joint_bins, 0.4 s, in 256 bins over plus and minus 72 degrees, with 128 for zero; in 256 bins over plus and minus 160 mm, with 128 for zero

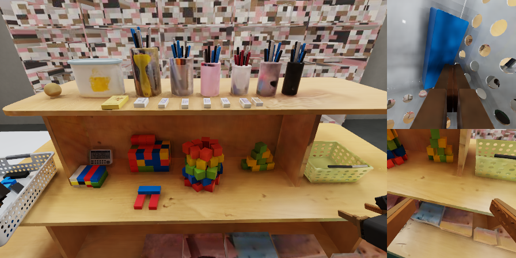R joints 138 -69 62 149 17 -108 -146, 437 -375 111, 85 24 -47, 26 -96 0, 72. L joints -54 14 44 -98 -133 81 -39, 433 513 35, -7 -56 -83, 45 -76 47, 0. Base. Camera 132 -3 482, 89 3 -46, 3 -100 -1

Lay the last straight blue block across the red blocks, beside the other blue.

128 128 128 128 128 128 128 255 129 129 129 130 127 128 130 0 128 128 128
